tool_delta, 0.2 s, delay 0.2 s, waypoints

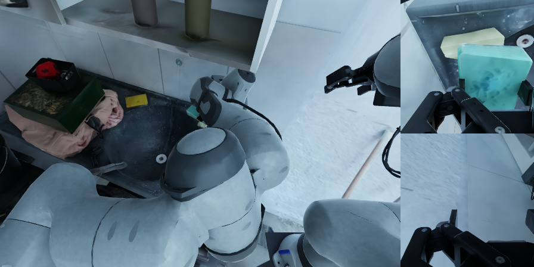R 395 347 437, -2 88 47, -100 -3 3, 88. L 27 658 651, -37 87 34, -52 11 -84, 66. Camera 888, 2 78 63, 100 -2 0

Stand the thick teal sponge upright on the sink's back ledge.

L487501504500512450460
